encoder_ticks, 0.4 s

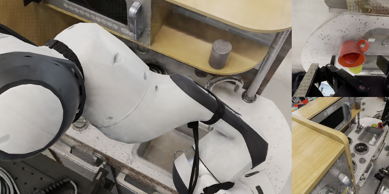R joints -4 67 -35 -99 108 137 -120, 538 -370 42, 46 7 -88, -13 99 1, 85. Camera 228 -311 906, 42 25 -87, 51 -86 0
1999,2814,1645,925,3273,3609,687,85

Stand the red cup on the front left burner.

1983,2840,1653,958,3289,3608,675,85
